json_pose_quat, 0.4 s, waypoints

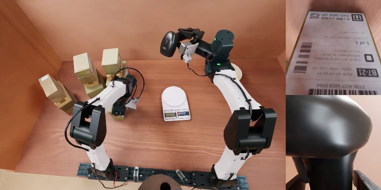R 534 -73 390, 58 81 7, 19 -22 96, 55. L 321 250 90, -4 47 -88, -99 -11 -1, 78. Camera -3 3 822, 49 12 -86, 7 -99 -9
{"right": {"position": [0.534, -0.073, 0.390], "rotation": [0.121, 0.300, 0.612, 0.722], "gripper": 0.055}, "left": {"position": [0.321, 0.250, 0.090], "rotation": [0.166, -0.723, 0.647, 0.176], "gripper": 0.078}}

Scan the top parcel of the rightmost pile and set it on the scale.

{"right": {"position": [0.535, -0.073, 0.390], "rotation": [0.120, 0.300, 0.612, 0.721], "gripper": 0.015}, "left": {"position": [0.321, 0.250, 0.121], "rotation": [0.161, -0.726, 0.646, 0.174], "gripper": 0.060}}
